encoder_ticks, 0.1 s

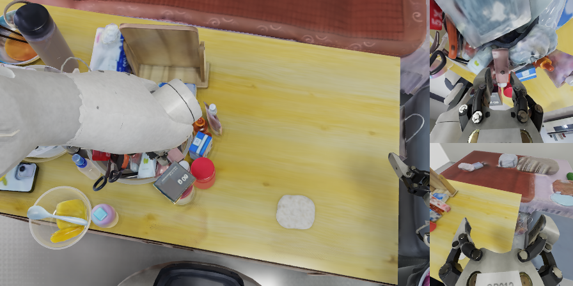R joints -107 -58 119 -127 -43 -16 48, 456 -342 237, 92 26 -29, 28 -96 1, 126. L joints -31 -83 61 -97 -144 37 12, 415 150 105, 9 12 -99, 78 -63 0, 37. Camera 172 2 890, 33 6 -94, 17 -98 0
835,1384,3396,608,1554,1865,2598,126,1697,1100,2745,943,408,2464,2181,37

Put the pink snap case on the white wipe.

835,1384,3396,608,1554,1865,2598,126,1710,1097,2748,950,412,2458,2181,36
